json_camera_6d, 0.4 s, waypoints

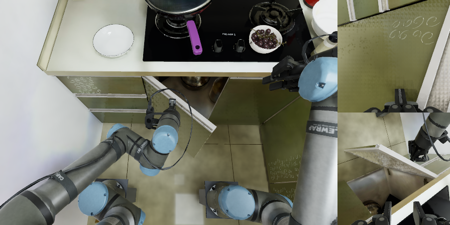R 298 -85 565, -53 16 84, -80 -44 -42, 32. L 17 -26 865, 8 -38 92, 7 -92 -38, 0. Camera 1409, -1 -38 -93
{"right": {"position": [0.298, -0.085, 0.565], "rotation": [-0.300, 0.886, -0.353, -0.796, -0.437, -0.419], "gripper": 0.032}, "left": {"position": [0.017, -0.026, 0.865], "rotation": [-0.994, -0.097, 0.046, 0.072, -0.922, -0.381], "gripper": 0.000}}

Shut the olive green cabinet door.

{"right": {"position": [0.298, -0.086, 0.565], "rotation": [-0.302, 0.886, -0.352, -0.795, -0.438, -0.419], "gripper": 0.031}, "left": {"position": [0.039, -0.037, 0.873], "rotation": [-0.996, -0.081, 0.042, 0.056, -0.903, -0.426], "gripper": 0.000}}
